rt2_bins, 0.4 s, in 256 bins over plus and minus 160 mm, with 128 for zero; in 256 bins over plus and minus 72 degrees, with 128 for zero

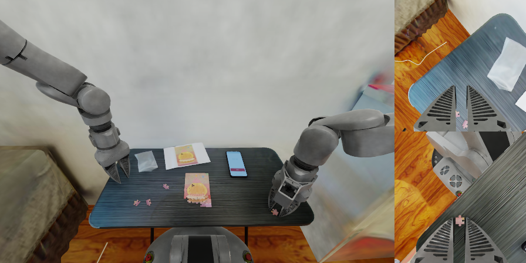R 178 -271 19, 0 0 -100, 70 71 0, 25. L 286 304 59, 0 0 -100, 77 -64 0, 24. Base. Camera -112 23 575, 81 -2 -59, -1 -100 1

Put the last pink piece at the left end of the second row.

0 129 127 125 128 128 128 203 128 128 128 128 128 128 204 128 128 128
